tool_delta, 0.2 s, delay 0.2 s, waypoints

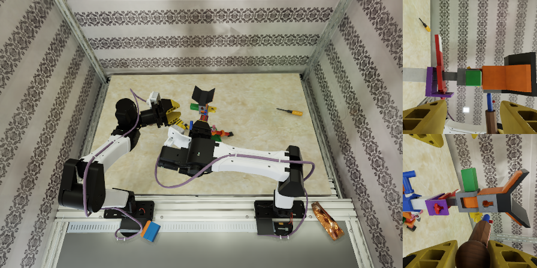R -17 645 384, 8 34 94, 25 -92 31, 26. L -109 684 482, 96 2 29, 1 -100 3, 47. Camera 966, -2 87 49, 100 2 0

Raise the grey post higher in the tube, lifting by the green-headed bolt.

R500499500500500500474 L500500522499490499501
